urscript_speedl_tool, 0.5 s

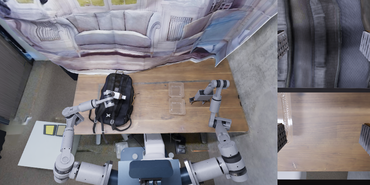R 443 1183 457, 0 100 0, 100 0 1, 81. L -181 1175 518, 6 94 35, 97 3 -24, 81. Camera 1322, -1 91 42, 100 1 0

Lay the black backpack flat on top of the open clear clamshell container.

speedl(in_tool([0.000, 0.000, 0.000, 0.00, 0.00, 0.00]), a=5) # right
rq_move(0) # right
speedl(in_tool([-0.028, 0.001, 0.095, 0.00, -0.01, 0.00]), a=5) # left
rq_move(0) # left
